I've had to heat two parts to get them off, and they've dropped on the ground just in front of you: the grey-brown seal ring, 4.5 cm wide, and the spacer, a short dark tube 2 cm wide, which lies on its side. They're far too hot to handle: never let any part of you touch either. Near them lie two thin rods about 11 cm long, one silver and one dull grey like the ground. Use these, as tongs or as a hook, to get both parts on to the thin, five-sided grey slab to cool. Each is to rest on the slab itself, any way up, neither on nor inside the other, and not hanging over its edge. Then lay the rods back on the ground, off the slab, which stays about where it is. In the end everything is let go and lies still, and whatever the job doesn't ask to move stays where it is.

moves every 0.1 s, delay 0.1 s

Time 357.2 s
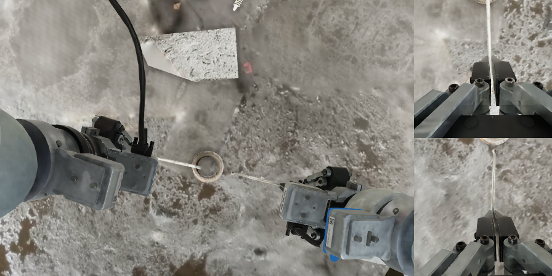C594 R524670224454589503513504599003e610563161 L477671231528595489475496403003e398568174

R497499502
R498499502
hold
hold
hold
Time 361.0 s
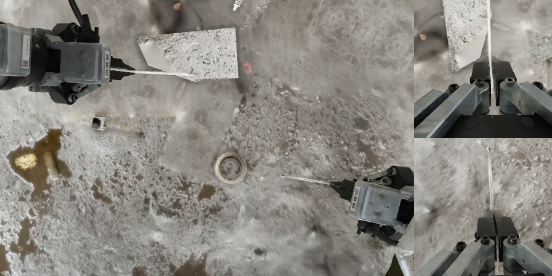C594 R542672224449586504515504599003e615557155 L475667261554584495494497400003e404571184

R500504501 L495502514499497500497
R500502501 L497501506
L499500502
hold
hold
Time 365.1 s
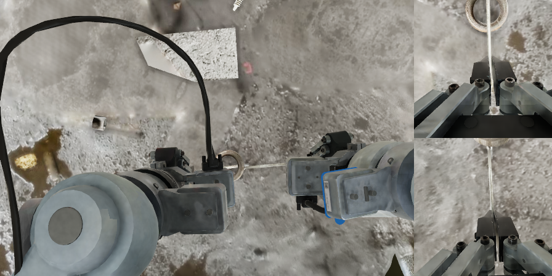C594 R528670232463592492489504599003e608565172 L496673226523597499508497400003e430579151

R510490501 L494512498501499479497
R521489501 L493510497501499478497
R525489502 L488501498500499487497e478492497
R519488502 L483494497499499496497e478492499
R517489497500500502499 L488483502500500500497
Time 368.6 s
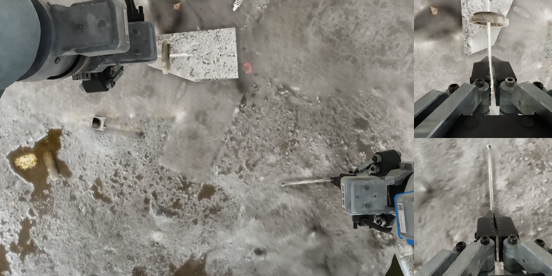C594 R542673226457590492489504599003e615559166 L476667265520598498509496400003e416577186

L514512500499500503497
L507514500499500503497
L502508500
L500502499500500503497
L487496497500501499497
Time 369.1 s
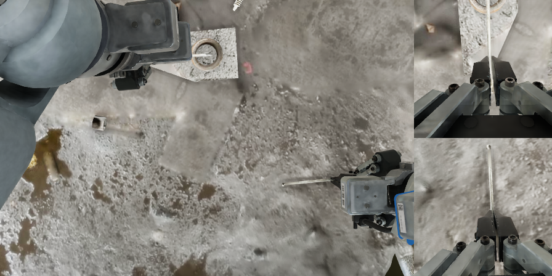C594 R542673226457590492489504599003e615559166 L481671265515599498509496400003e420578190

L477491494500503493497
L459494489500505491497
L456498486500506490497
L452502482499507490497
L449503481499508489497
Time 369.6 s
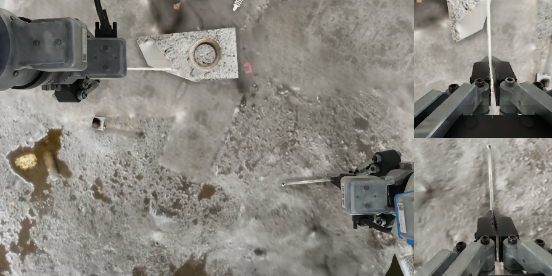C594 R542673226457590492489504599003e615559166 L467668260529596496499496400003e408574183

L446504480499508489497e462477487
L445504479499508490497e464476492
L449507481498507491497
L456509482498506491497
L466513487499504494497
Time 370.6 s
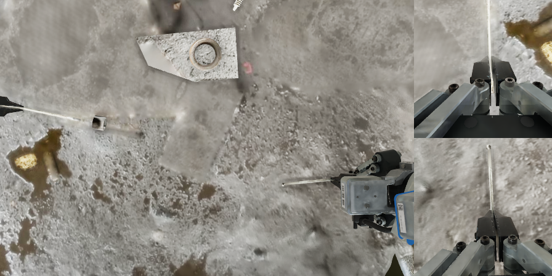C594 R542673226457590492489504599003e615559166 L434674247551585486479497402003e391562180

hold
hold
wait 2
R500500500500500501514 L501503499
R500500500500500501512 L502506500500500502497
R501499500500501500520 L506508499
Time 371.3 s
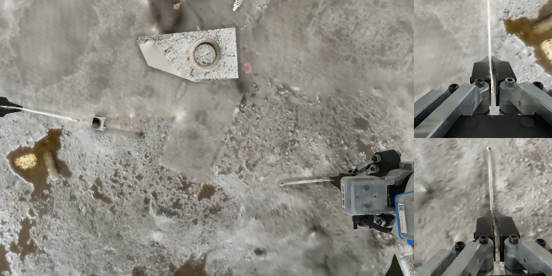C594 R542673226456589492489504599008e615559166 L434675247550585486479497402003e391562180

R501498500500501500513 L510508500501501502497
R502490500500500500510 L514506498
R505482500500500500505 L518503496500501499497
R511470501500500500512 L519502494
R515462501500499500510 L518501495499500498497
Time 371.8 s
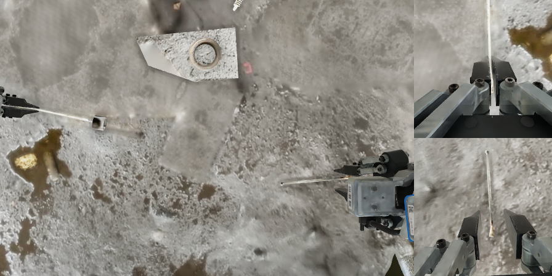C594 R544668226456589492490504599028e618556166 L439678246549586486478497402003e393564180

R514467502501499500511 L515500496
R508476501501500501506 L512499496
R503489498 L508495497500500499497e496497500
R502496500 L505491499499500498497e494495501
L506488506499499498497
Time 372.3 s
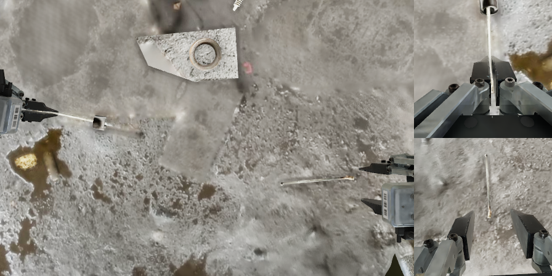C594 R548657227456589492490503599040e624548164 L446676245551585486478497402003e394565180

L513485515500497498497
L525488525501494500497
L532493531501492501497
L537496534501492500497
L535498534501492501497
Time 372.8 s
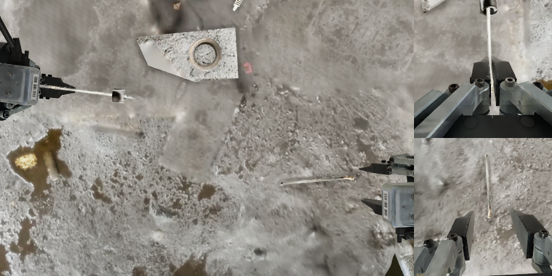C594 R548657227456589492490503599040e624548164 L455672255553584490488496401003e397567183

L529502530500493501497
L526504524500494501497
L514506515500496501497
L509505508
L501504503
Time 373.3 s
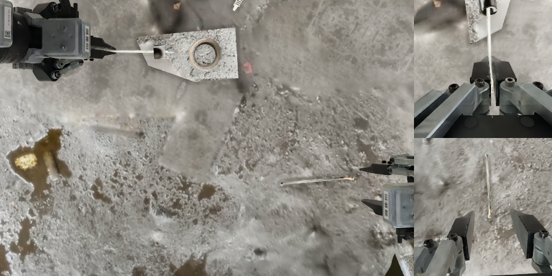C594 R549657226456589492489503599040e624548164 L468673267553585496498497400003e406571189

hold
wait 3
L500501500
L501503500
L502505500
L500505500
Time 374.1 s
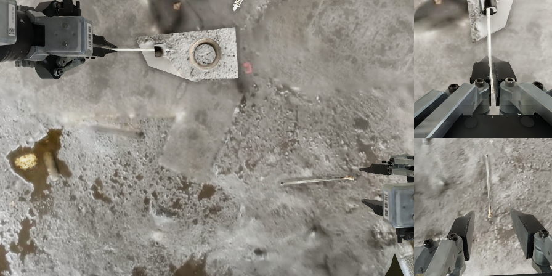C594 R549657226456589492489503599040e624548164 L468675268552585496498497400003e407572190

L497505499
L491503500
L486502500
L481501501
L479500501
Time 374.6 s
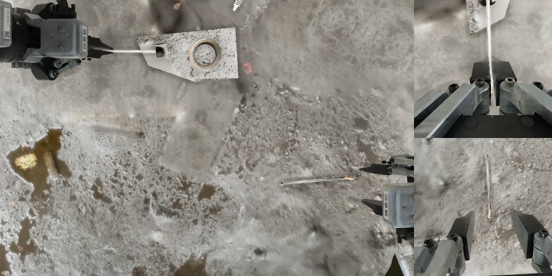C594 R549657226456589492489503599040e624548164 L465676267553585496498497400003e406571190

L481495499500498500497
L483491498
L485485485500498501497
L488480474
L488484457500497500497
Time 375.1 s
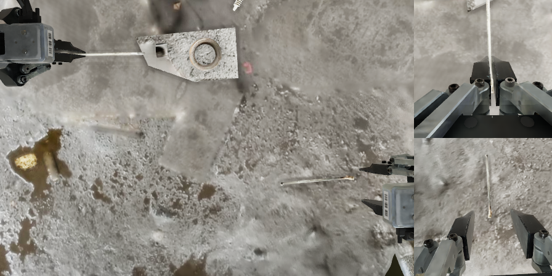C594 R549657226456589492489503599040e624548164 L457672264552585498501497400003e400568184

L489490449500495500497
L487497440499495500497
L487498441500496500497
L485499441499495501497
L486499440499495501497
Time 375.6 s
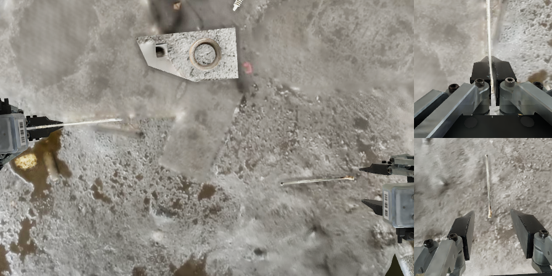C594 R549657226456589492489503599040e624548164 L450669239551586502509497400003e389559161

L489503448500496500497
L491507454499497500497
L493513469
L495517480499499500497
L496519489
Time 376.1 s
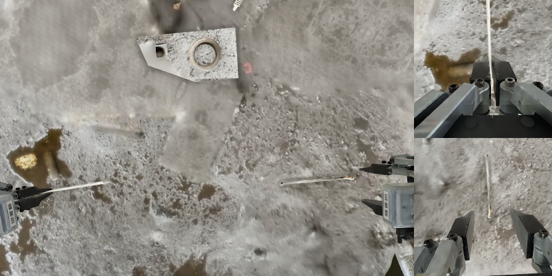C594 R549657226456589492489503599040e624548164 L446673219551586505515497401003e385550146

L498518490
L498512496
L499506500
L499503501
hold
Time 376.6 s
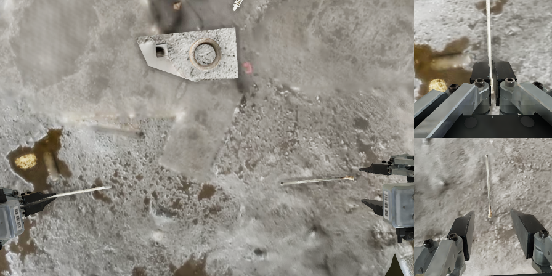C594 R549657226456589492489503599040e624548164 L445679216551586505516496401003e387552145

hold
hold
hold
L500500500501499500514
L500500500501499500513
L501500498500500500510
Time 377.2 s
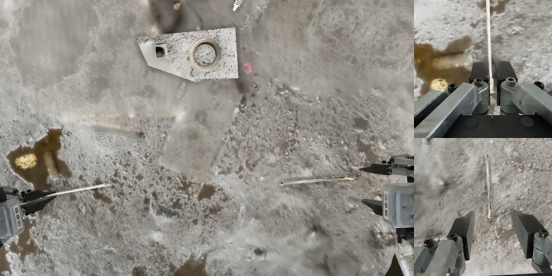C594 R549657226456589492489503599040e624548164 L445679216551586506516497401008e387552145

hold
hold
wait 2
L500499500500500500509
L499499499500500500509
L497491499500500500509
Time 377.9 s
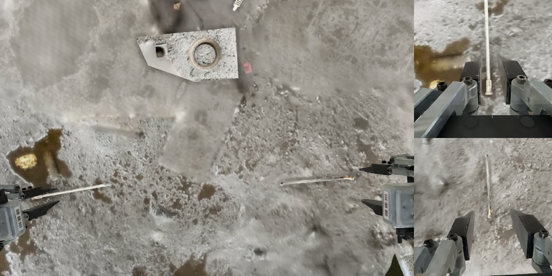C594 R549657226456589492489503599040e624548164 L445679216551586506516497401019e387552145

L496484499
L489471499500500500512
L485462497500500500510
L484467498500500501512
L491476498500501500507
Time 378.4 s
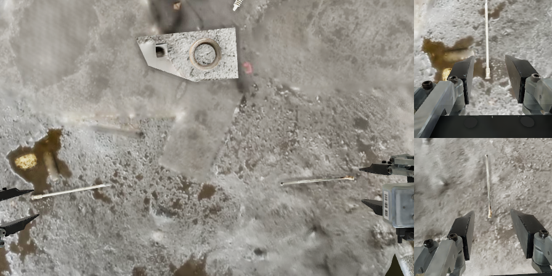C594 R549657226456589492489503599040e624548164 L440667215551586506517497401034e382544143

L496489497
L498496499
hold
hold
hold
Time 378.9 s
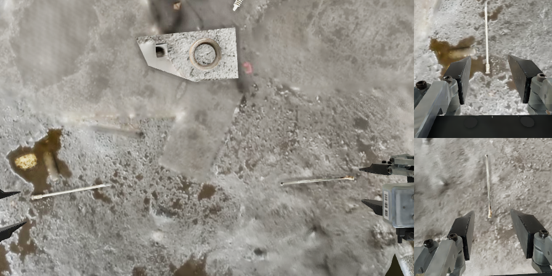C594 R549657226456589492489503599040e624548164 L439663215551586506516497401039e379539142

hold
hold
hold
hold
hold
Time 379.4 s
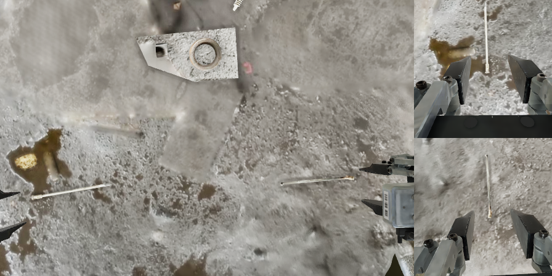C594 R549657226456589492489503599040e624548164 L439662215551586505516497401039e379539142

hold
hold
hold
hold
hold
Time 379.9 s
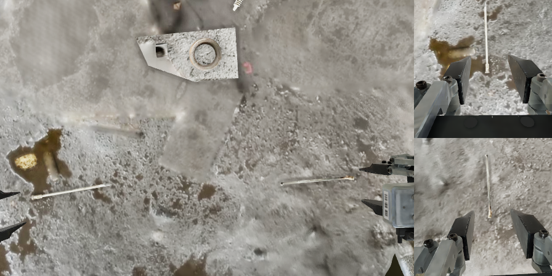C594 R549657226456589492489503599040e624548164 L439662215551586505516497401039e379539142

done
